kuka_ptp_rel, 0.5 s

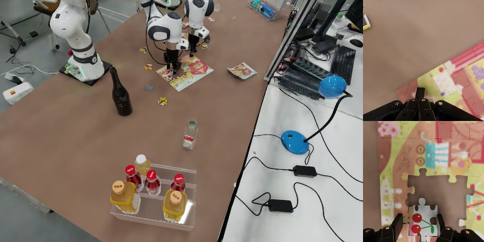R joints 24 21 8 -139 -4 160 -33, 406 -260 15, -1 0 -100, 93 -36 -1, 57. L joints -55 55 3 -74 -3 128 -88, 455 -56 15, -1 1 -100, 62 -79 -2, 0. Camera 851 -1140 873, -20 53 -82, 90 44 6

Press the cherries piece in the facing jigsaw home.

R: PTP_REL {A1 -0.27, A2 -1.16, A3 0.29, A4 -0.37, A5 0.34, A6 -0.82, A7 0.04}
R: GRIP(58.0)
L: GRIP(0.2)
